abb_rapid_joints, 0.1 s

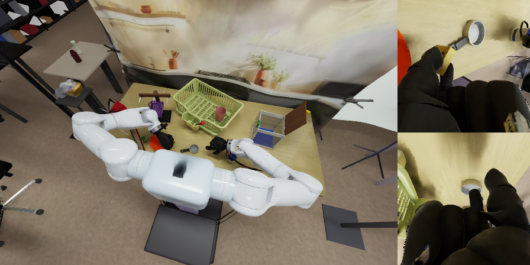R joints -57 -29 18 -110 -57 -25 -5, 296 -73 97, -40 32 -86, -58 -82 -3, 19, tips 17 -127 205, 11 -162 189, -4 -126 111, 10 -126 101, 20 -115 89. L joints 21 -23 15 -100 142 0 69, 295 204 90, 30 -6 -95, -67 -72 -17, 8, tips 19 146 191, 21 157 180, -1 135 104, 16 126 89, 28 121 85. Camera -138 -92 1042, 50 12 -86, 24 -97 0
T_ROB_R: MoveAbsJ [-57.4,-28.8,18.0,-110.1,-56.7,-25.0,-4.8], vmax, fine, tool0;
T_ROB_R: g_MoveTo 18.9;
T_ROB_R: Set_thumb [16.9,-126.7,205.2];
T_ROB_R: Set_index [11.4,-162.0,188.8];
T_ROB_R: Set_middle [-4.4,-125.7,110.6];
T_ROB_R: Set_ring [9.8,-126.2,101.3];
T_ROB_R: Set_little [19.9,-115.5,89.1];
T_ROB_L: MoveAbsJ [20.6,-23.2,15.2,-99.9,141.7,-0.4,69.5], vmax, fine, tool0;
T_ROB_L: g_MoveTo 7.6;
T_ROB_L: Set_thumb [18.9,146.2,190.9];
T_ROB_L: Set_index [20.9,157.2,179.7];
T_ROB_L: Set_middle [-1.3,134.6,104.1];
T_ROB_L: Set_ring [15.9,126.1,88.6];
T_ROB_L: Set_little [28.5,121.4,84.9];

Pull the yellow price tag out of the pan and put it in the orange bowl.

T_ROB_R: MoveAbsJ [-55.8,-24.2,18.8,-110.1,-60.5,-31.1,-10.5], vmax, fine, tool0;
T_ROB_R: g_MoveTo 26.4;
T_ROB_R: Set_thumb [14.8,-124.1,206.3];
T_ROB_R: Set_index [10.4,-164.0,190.0];
T_ROB_L: MoveAbsJ [21.0,-20.4,15.1,-101.5,140.1,-1.8,67.0], vmax, fine, tool0;
T_ROB_L: g_MoveTo 0.0;
T_ROB_L: Set_thumb [18.5,146.3,191.0];
T_ROB_L: Set_index [20.7,157.7,180.1];
